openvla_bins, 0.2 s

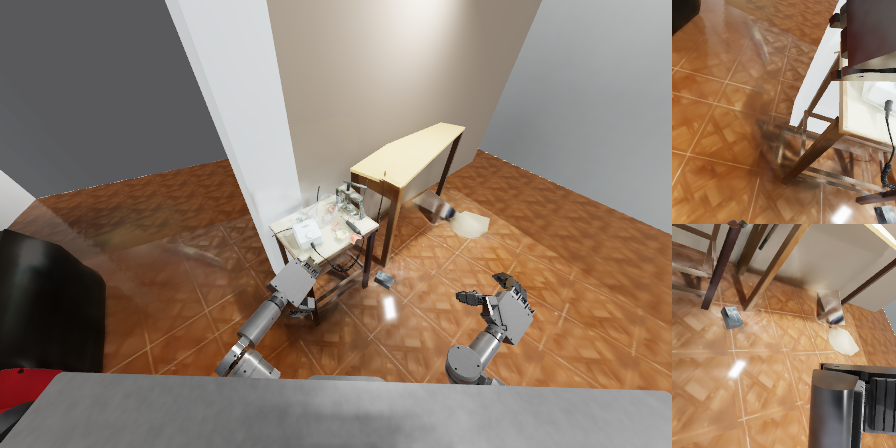R 471 232 705, -16 1 99, -98 8 -16, 124, tips -60 -28 152, -103 -170 146, -79 -190 142, -5 -90 64. L -129 215 697, -30 64 70, 6 -72 69, 128, tips -62 47 147, -94 190 127, -73 219 119, -11 105 32. Base. Camera 807, -3 -73 -68

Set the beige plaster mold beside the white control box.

128 128 128 128 128 128 255 128 128 128 128 128 128 128 128 128 128 128 128 128 128 128 128 128 128 255 128 128 128 128 128 128 128 128 128 128 128 128 135 125 128
